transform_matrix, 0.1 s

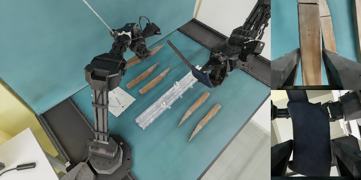R -45 -20 214, 39 92 -2, -26 8 -96, 47. L 261 44 134, -5 -26 -96, -99 16 0, 27. Camera -211 496 792, 42 -37 -83, -66 -75 0
right matrix: 0.885 -0.257 0.387 -0.045 -0.379 0.083 0.922 -0.020 -0.270 -0.963 -0.024 0.214; gripper: 0.047
left matrix: -0.158 -0.986 -0.047 0.261 -0.951 0.165 -0.263 0.044 0.267 0.003 -0.964 0.134; gripper: 0.027

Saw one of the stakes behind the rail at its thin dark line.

right matrix: 0.886 -0.247 0.392 -0.047 -0.387 0.068 0.919 -0.030 -0.254 -0.967 -0.035 0.207; gripper: 0.003
left matrix: -0.059 -0.998 -0.030 0.284 -0.970 0.064 -0.236 0.050 0.238 0.015 -0.971 0.108; gripper: 0.000
